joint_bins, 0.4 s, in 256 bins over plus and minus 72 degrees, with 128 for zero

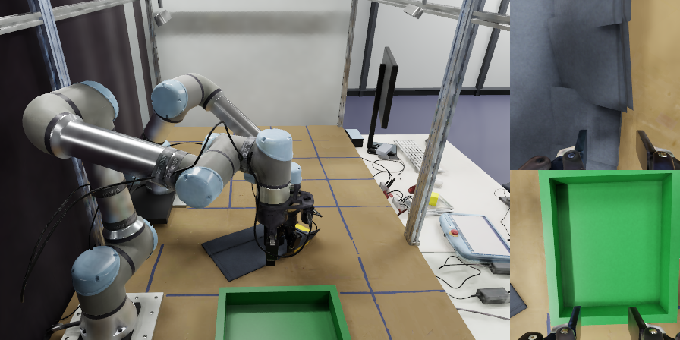R joints 70 -99 106 -98 -90 -17, 448 -391 290, 0 0 -100, -3 -100 0, 46. L joints -119 -127 -88 -55 90 -60, 527 -73 46, 0 0 -100, 52 -85 0, 46. Camera 393 -1074 903, 2 88 -48, 100 -2 0

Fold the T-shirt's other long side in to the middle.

128 128 128 128 128 128 133 128 127 129 128 128 128 134
